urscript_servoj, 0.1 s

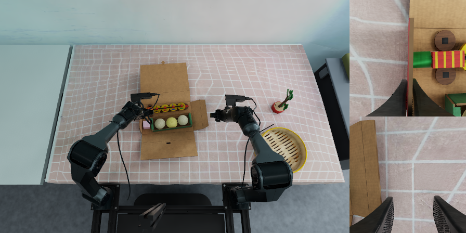R joints 5 93 -57 11 40 0, 351 -239 88, 30 13 -94, 1 -99 -13, 40. L joints -26 107 -68 13 39 -39, 379 155 47, 31 2 -95, 7 -100 0, 3. Camera 6 -21 1016, 35 0 -94, 0 -100 0
servoj([0.0825, 1.6164, -1.0025, 0.1865, 0.6970, -0.0050]) # right
rq_move(152) # right
servoj([-0.4517, 1.8636, -1.1931, 0.2352, 0.6883, -0.6840]) # left
rq_move(248) # left

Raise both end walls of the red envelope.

servoj([0.1185, 1.6624, -1.0390, 0.2323, 0.6713, 0.0142]) # right
servoj([-0.4723, 1.8778, -1.2207, 0.2233, 0.6961, -0.6500]) # left
rq_move(255) # left
